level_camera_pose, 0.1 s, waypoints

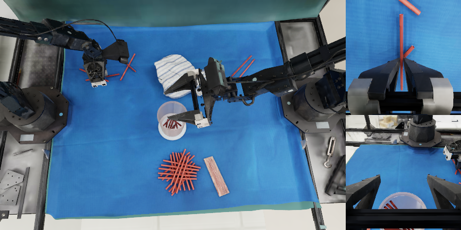R -3 586 225, -96 24 -13, -13 1 99, 67. L -257 773 409, -1 100 -2, 22 -1 -98, 3. Camera 795, 1 95 32, 100 -1 0
R499646306404524487487501599067 L436693352499600498522499402003

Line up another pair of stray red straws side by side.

R500647306404525486485500599067 L433692354499600499502499400000
